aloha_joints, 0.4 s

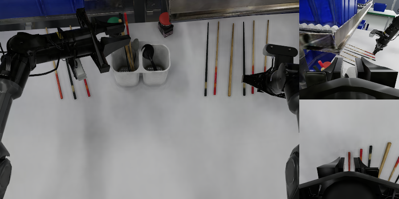R joints -6 126 -88 0 43 3, 471 -348 35, 26 -3 -96, 15 99 1, 20. L joints -11 127 -107 -78 57 -89, 518 35 242, 36 -89 -30, -91 -40 8, 21. Camera 108 -30 1019, 31 0 -95, 1 -100 0
[-0.191, 2.217, -1.866, -1.367, 0.999, -1.560, 0.24, -0.099, 2.204, -1.528, 0.002, 0.747, 0.047, 0.23]

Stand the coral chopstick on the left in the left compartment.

[-0.186, 2.226, -1.856, -1.362, 1.020, -1.558, 0.25, -0.099, 2.204, -1.528, 0.002, 0.747, 0.047, 0.22]
